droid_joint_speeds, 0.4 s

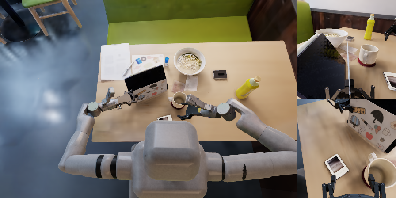R joints 42 81 -64 -130 55 25 24, 309 -108 145, 24 70 -67, 95 -32 0, 70. L joints -4 50 23 -85 -49 -8 -56, 414 157 98, 38 -92 -10, -91 -39 12, 2. Camera -23 58 1188, 36 2 -93, 1 -100 -2

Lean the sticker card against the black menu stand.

[0.00, 0.00, 0.00, 0.00, 0.00, 0.00, 0.00, 0.00, -0.01, -0.03, 0.02, 0.05, 0.02, -0.03, -0.01, 1.00]
